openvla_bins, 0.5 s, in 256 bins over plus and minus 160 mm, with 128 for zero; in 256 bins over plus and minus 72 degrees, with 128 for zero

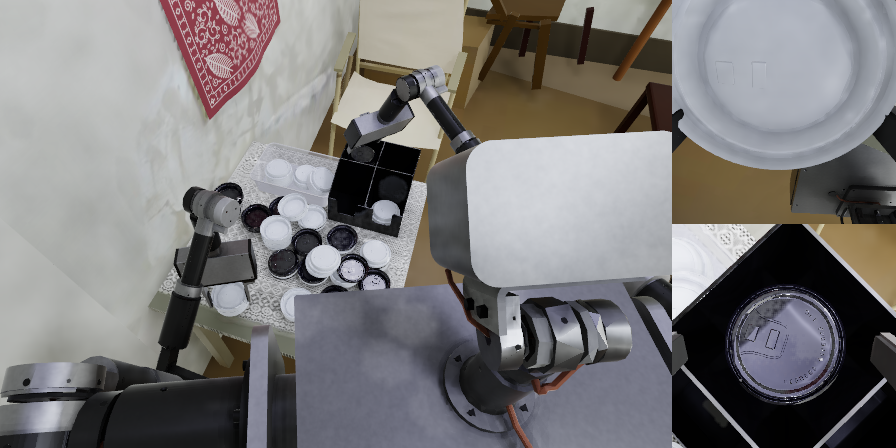R 76 -215 1113, -23 20 95, 88 -37 29, 81. L -245 173 943, 3 74 67, 99 -13 10, 78. Camera 965, 0 -57 -82

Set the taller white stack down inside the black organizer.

131 161 65 142 74 135 255 191 66 93 126 159 99 226
